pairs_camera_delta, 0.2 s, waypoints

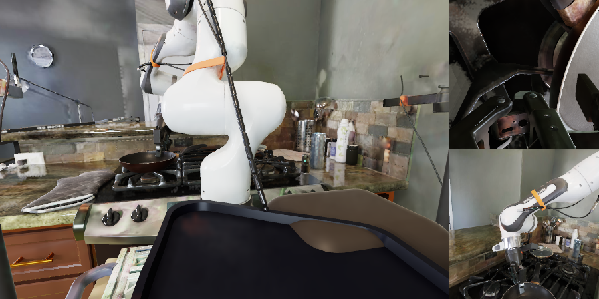R -261 23 949, -7 95 -31, -16 -31 -94, 32. Camera 295, -2 -98 -20

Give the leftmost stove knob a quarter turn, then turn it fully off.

position x=+1 y=-56 z=-1 rotation rx=-0.2 ry=+0.4 rz=-0.1 grip=-1
